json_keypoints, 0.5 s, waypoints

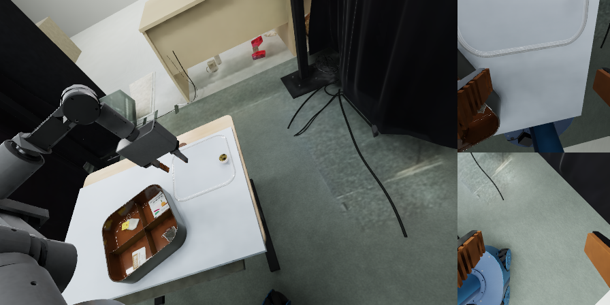R 372 -491 445, 47 1 -89, 1 -100 -1, 68. L 418 517 182, 10 -18 -98, 62 -76 20, 68. Base. Head 38 59. Camera 293 29 644, 35 56 -75, 50 -79 -35
{"right": {"points": [315.7, -491.9, 551.5, 371.2, -446.6, 445.6, 371.8, -534.6, 444.9]}, "left": {"points": [406.1, 539.5, 299.8, 445.1, 484.1, 191.4, 390.7, 550.8, 173.5]}, "base": [0.0, 0.0, 0.000], "head": [0.661, 1.033]}

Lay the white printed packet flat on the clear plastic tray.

{"right": {"points": [316.0, -491.7, 551.4, 371.5, -446.4, 445.5, 372.2, -534.4, 444.8]}, "left": {"points": [310.8, 633.4, 219.6, 352.2, 607.9, 101.4, 274.8, 649.7, 98.0]}, "base": [-0.1, 0.0, 0.001], "head": [0.660, 1.033]}
